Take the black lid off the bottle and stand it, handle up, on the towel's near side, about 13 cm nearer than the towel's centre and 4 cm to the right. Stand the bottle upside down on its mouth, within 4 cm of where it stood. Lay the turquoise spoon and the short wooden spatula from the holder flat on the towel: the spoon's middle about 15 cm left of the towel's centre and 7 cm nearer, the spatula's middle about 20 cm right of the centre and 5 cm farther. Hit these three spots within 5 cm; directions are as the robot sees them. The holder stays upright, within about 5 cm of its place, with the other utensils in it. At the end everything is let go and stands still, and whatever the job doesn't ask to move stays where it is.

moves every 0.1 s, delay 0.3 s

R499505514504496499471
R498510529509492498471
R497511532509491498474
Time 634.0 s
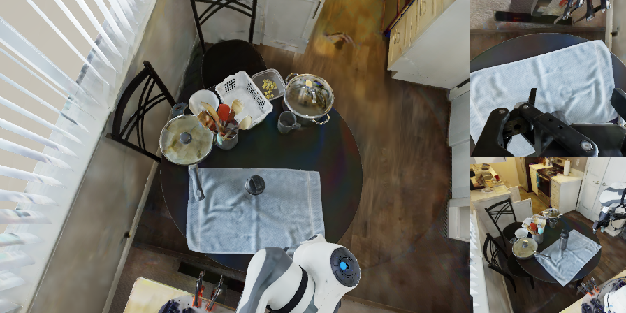C575 R530709222474596488407478528089e478606138

R495515538511489497485
R495516542513488497495
R495515539512488498500
R495516540513488498500
R495516542513487497500
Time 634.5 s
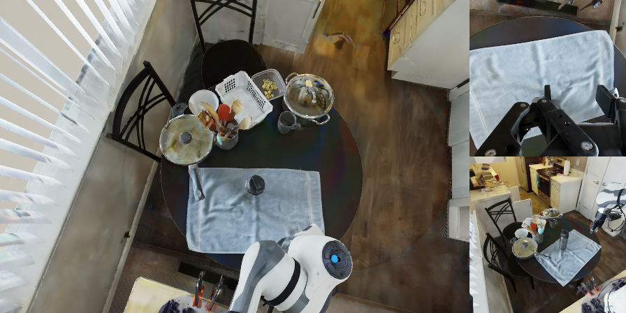C575 R530711232478597494404479518059e479606141

R496515539513488497500
R495516541513488497500
R495516543514487497500
R496515539512488498500
R496515540513487497500
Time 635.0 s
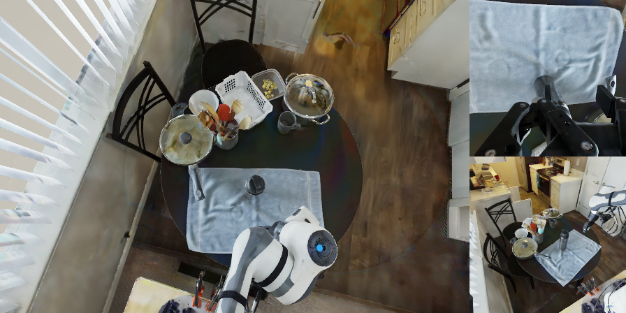C575 R528716247482598507402482500059e480607147

R497515544513487497500
R498513542512488497500
R499514544512488497500
R500513544512488497500
R500512542512489497500
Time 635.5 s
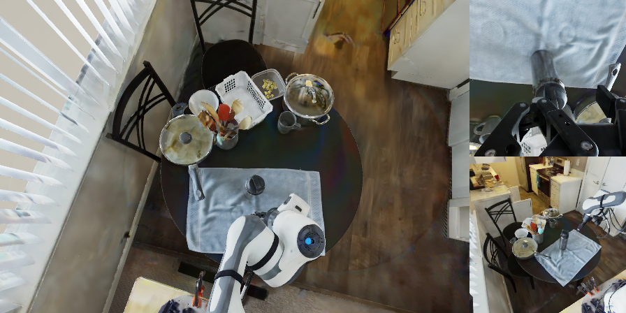C575 R526722261484597520402487482059e481608154

R501509533509491497500
R501508529508492497500
R501506525507493498500
R501505524507494498500
R501504521506495498500
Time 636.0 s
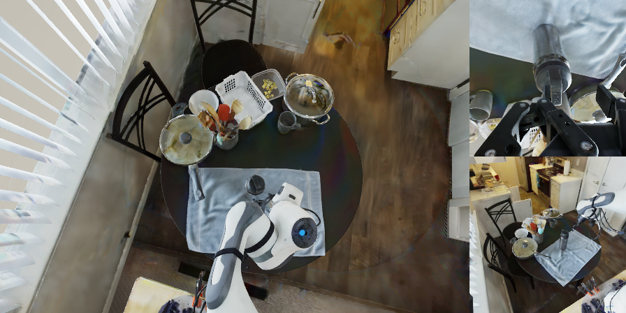C575 R525726274484594530405493469059e482611163

R501504519505496498500
R501503517505496499500
R502503516505496499500
R502503516505497499500
R503503515504497499500
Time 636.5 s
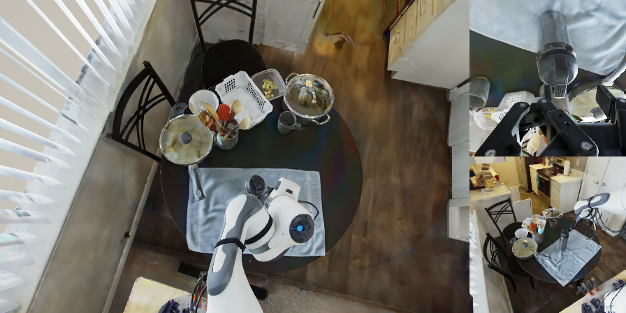C575 R524728280484593534407497463059e483612167

R503502512503498499500
R503501509503498499500
R503500507
R503500506
R503500505
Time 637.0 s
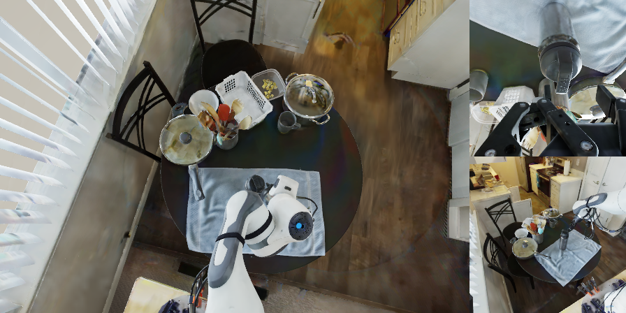C575 R524729283483592536408499460059e483613169

R503500505
R503500504
R502500503
R502500502
hold
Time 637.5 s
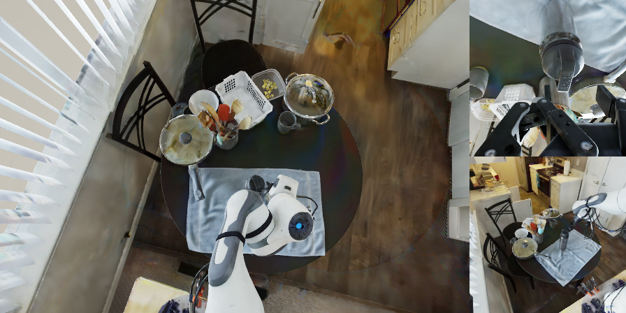C575 R524729284483591538409500459059e483613170

hold
hold
hold
hold
R497510505500502500500
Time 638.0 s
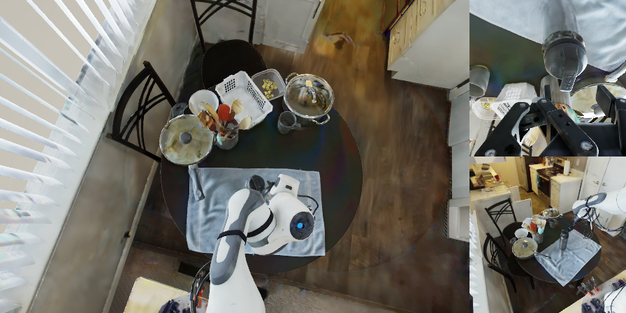C575 R525729285483591538409501459059e484614171

R495519509
R494525512499503500500
R495524511
R497521511
R498516510
R498512509
R498510507
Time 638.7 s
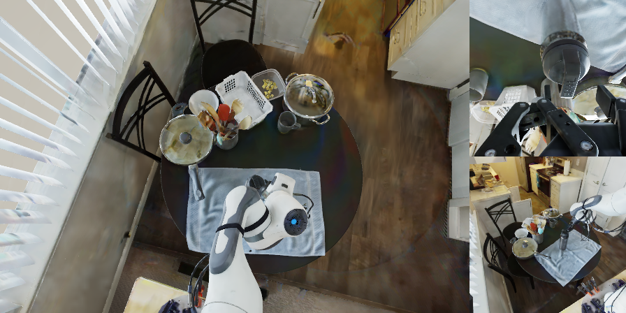C575 R523735287484591538408500461059e484616174

R498509506
R498509506
R498509506
R498508505
R499505504500501499460
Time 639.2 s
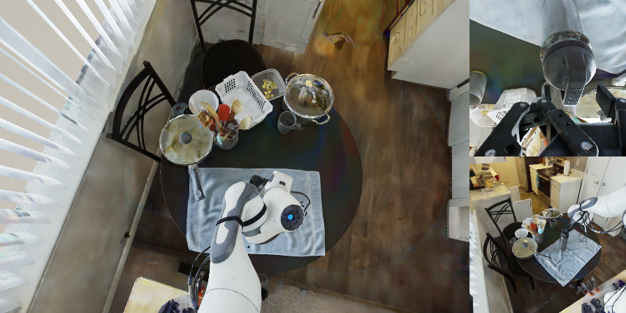C575 R523740289484591538408500462059e485618178

R499503503500501499460
R499501502500501500460
R499500502500500500460
R499499501500500500464
R499500501500500500475
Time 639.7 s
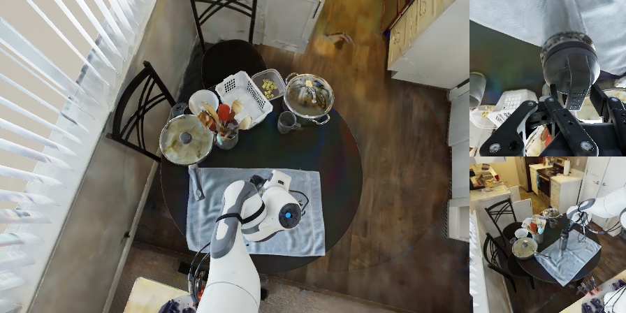C575 R522743291484591538408500462041e485620180

R499500501500500500480
R499500501500500500480
R499500501500500500480
hold
hold
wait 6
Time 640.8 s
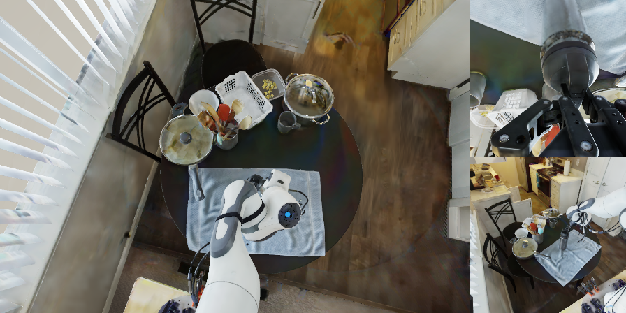C575 R522743291484591538408500462020e485620181

R500484498
R500469498
R501468482500498500490
R501470465499495501490
R500478452498494501490
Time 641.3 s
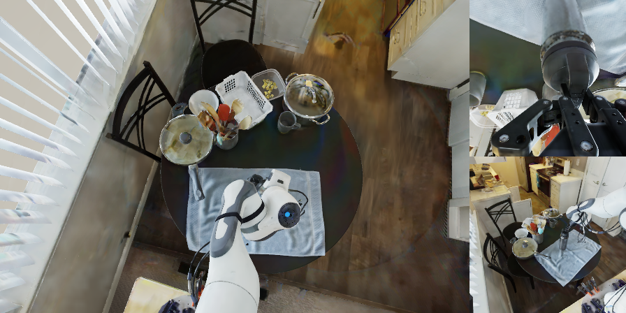C575 R522742292485591539408501462020e485619180

R499488441498492501490
R497495435498490501490
R496499432498489502490
R494498445499492502490
R494503449499493502490
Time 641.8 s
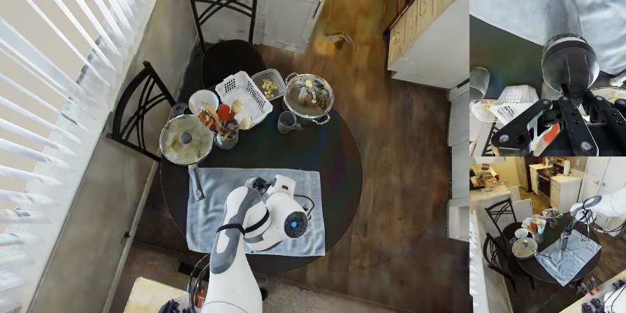C575 R525735284485591539409502458020e484615173

R493508451500493502490
R493514448500492502490
R494510457500493502490
R495515460500495502490
R495519463501495502490
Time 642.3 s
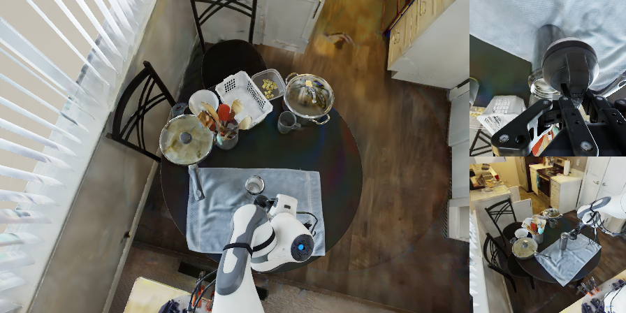C575 R525739268482591536413502451020e484612166

R496526462501495502490
R498521469501496501490
R500526470
R501530472500497499490
R502536470500497499490
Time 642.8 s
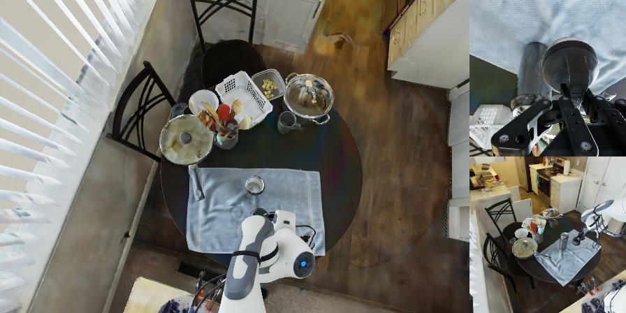C575 R524748256478591535416500446020e485612165

R502529475
R502531475
R502532475500497499490
R501536473501497499490
R500528477
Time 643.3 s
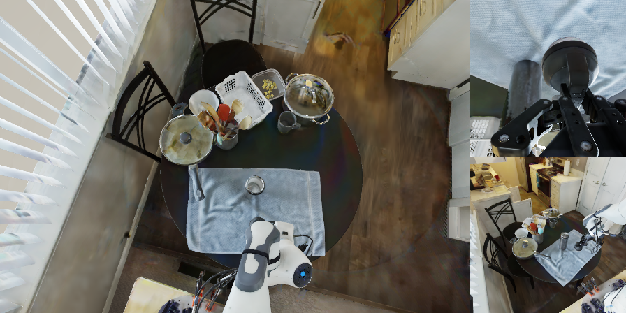C575 R525760247476591534417500444020e487614170

R500531479
R500533481500498500490
R500529485
R501530489
R503527494
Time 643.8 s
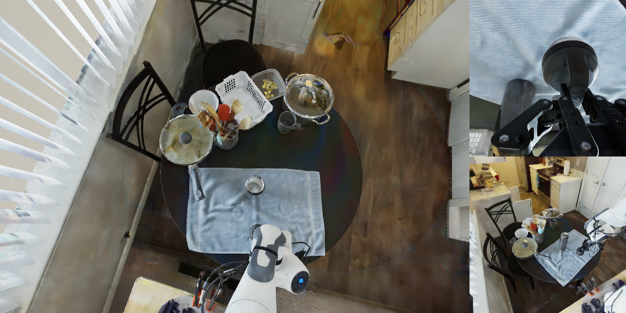C575 R525772240476591534418500442020e491619176

R503521498
R503519500
R503516501
R503514502
R502509501
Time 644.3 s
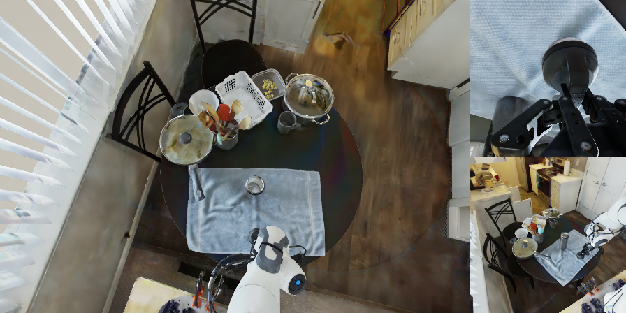C575 R525783236475591533419499441020e495624182

R502508501
R502507501
R502507501
R502508500
R502508500
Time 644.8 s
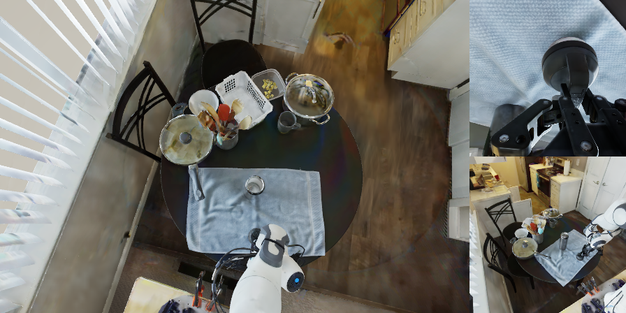C575 R525788236475591533419499441020e497628186

R502506500
R502503501
R502502500
R501502500501499499540
R501501499501499499540
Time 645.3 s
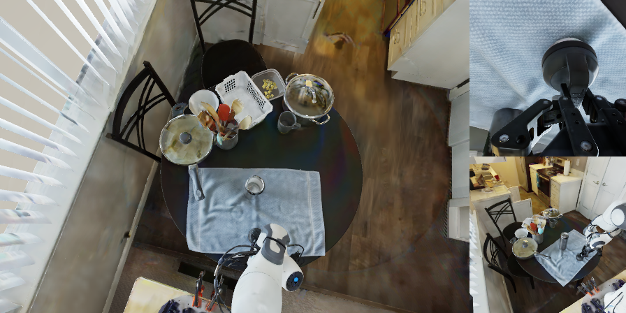C575 R525791236475591533419500441020e498630188

R501501499501499500540
R501500499500500500540
R501499499500500500540
R500499500500500500539
R499498500500499500530
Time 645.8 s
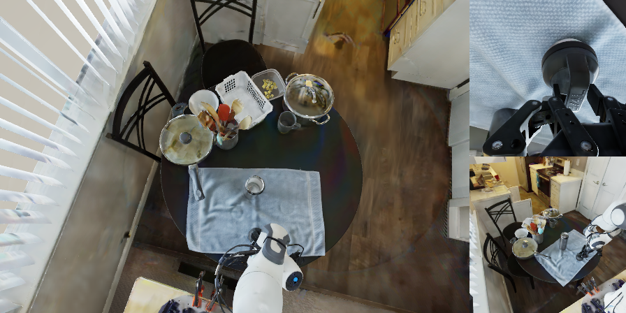C575 R525791236476591533420500441044e499630188

R499498500500499500520
R499499500500500500510
R500499499
hold
hold
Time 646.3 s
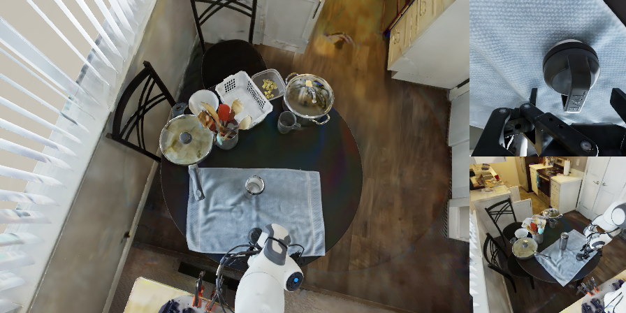C575 R525792236476591534419500441088e500630187

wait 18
R502480499501499501500
R505461497502499502500
R505460510507497509500
R502465524513495515500
R500478534517494520500
R503491539518493522500
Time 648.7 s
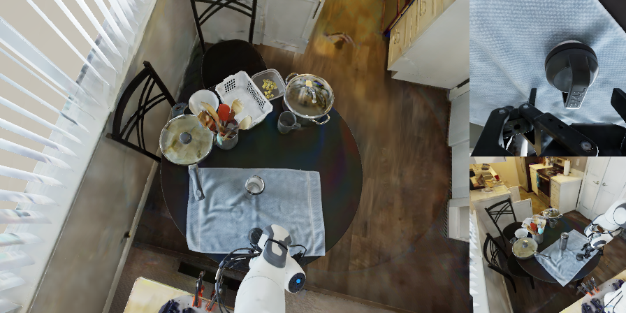C575 R527787236475591534420501439089e500628185

R506500543518492522500
R508507546518491521500
R507511548518490521500
R506513549519489521500
R505513550520489522500
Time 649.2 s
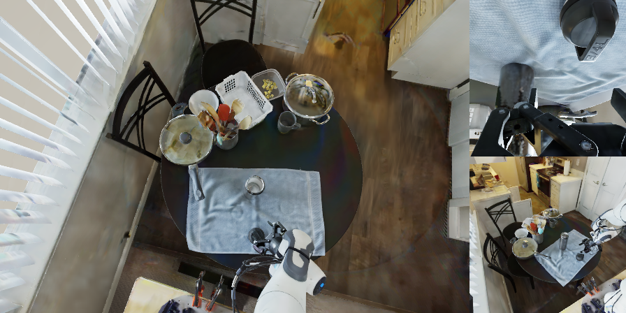C575 R527776247454574548425496434089e506628181

R506513549520489522500
R507513549520490522500
R507513548520490522500e550587507
R505513536515492516500e539571504
R505513532514493515500
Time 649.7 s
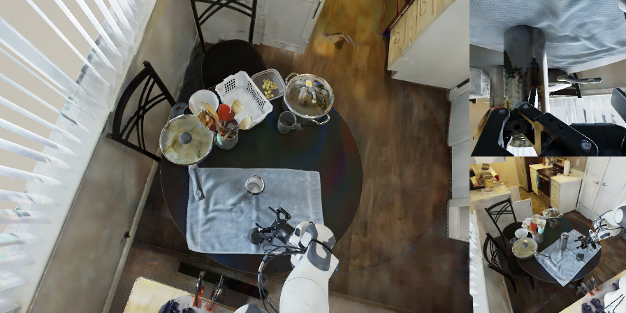C575 R529775262433548556434494425089e520644185

R505510530513493515500
R504507529512493515500
R503508523509494512500
R502510519508495511500
R501509516507495510500
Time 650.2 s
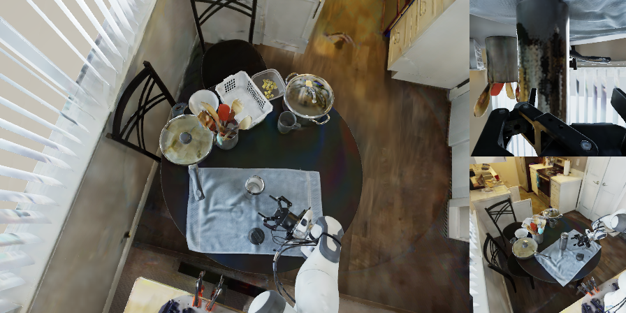C575 R530775274422524557441497419089e532663186

R500507515506496510500
R500507513505496509500
R500507512505496509500
R500507511505496509500
R500508510505496509500
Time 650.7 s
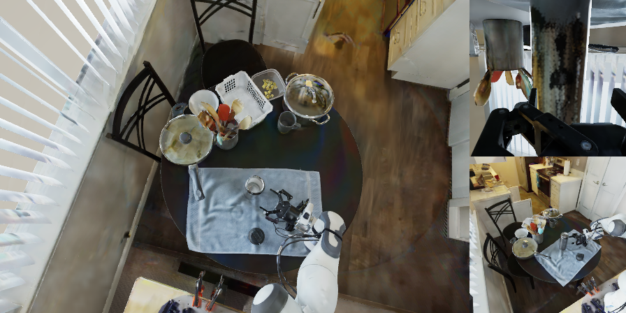C575 R531775280418512555444500417089e535676187

R499509507504496507500
R499509503503497506500
R498508501501497505500
R498507499501498504500
R497506499501498504500
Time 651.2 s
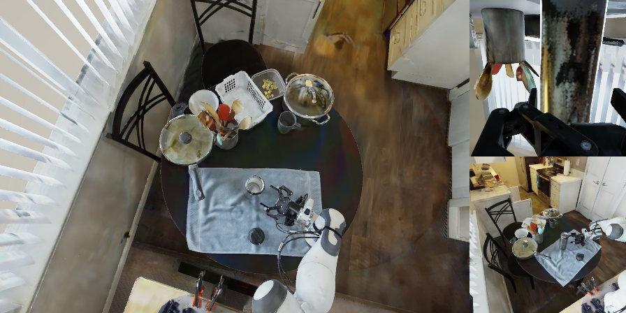C575 R532775284416505554446501416089e536685187

R497506498500498504500
R497506499500498503500
R499505500
R500502501
hold
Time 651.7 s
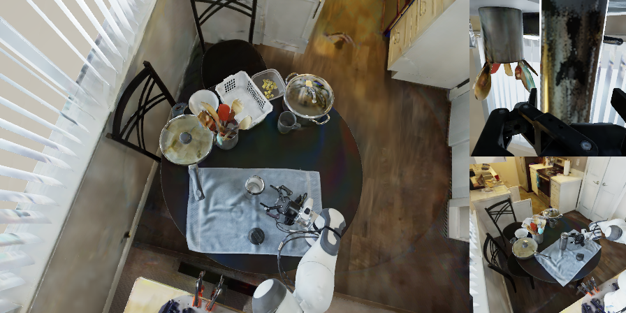C575 R532776284415502552448500415089e536689187

hold
hold
hold
hold
hold
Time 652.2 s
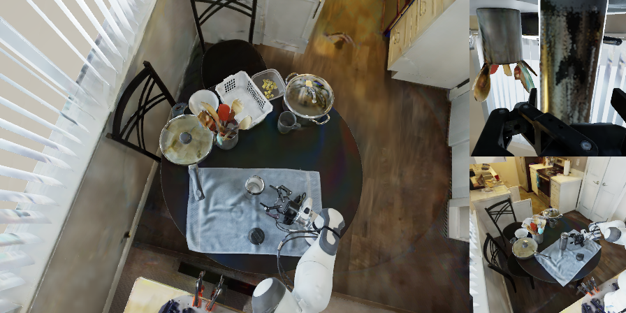C575 R532777284414501552448499414089e536692187

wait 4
R490501507
R482503514
R475504518
R473507521
R475508521
R480507519499503498500
R487506515499504498500
